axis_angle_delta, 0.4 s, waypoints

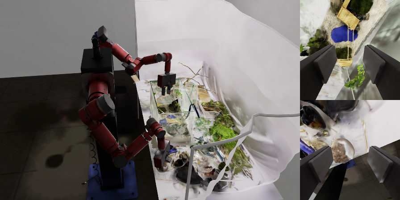R 348 -482 91, 10 9 -99, -51 -85 -13, 60. L 468 89 225, -9 -29 -95, -82 -52 23, 44. Camera 119 -1553 1308, 11 82 -56, 99 -14 0

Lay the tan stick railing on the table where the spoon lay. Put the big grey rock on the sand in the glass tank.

right position: -1.0 2.5 0.1; rotation: 0.55 0.00 -0.83 7.4; gripper: 7.5
left position: -1.4 -2.4 -9.7; rotation: 0.27 0.81 -0.52 0.6; gripper: 4.4
